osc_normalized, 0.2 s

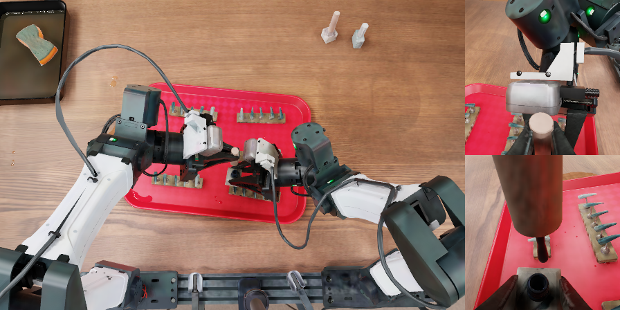R 222 20 81, 10 91 -40, 97 -18 -17, 27. L 237 33 183, -1 -94 -35, -100 -1 7, 13. Camera 20 34 891, 29 -1 -96, -3 -100 0

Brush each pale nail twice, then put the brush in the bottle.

[0.000, 0.000, 0.000, 0.000, 0.000, 0.000, 1.00, -0.006, -0.008, -0.032, 0.010, 0.030, -0.003, 1.00]
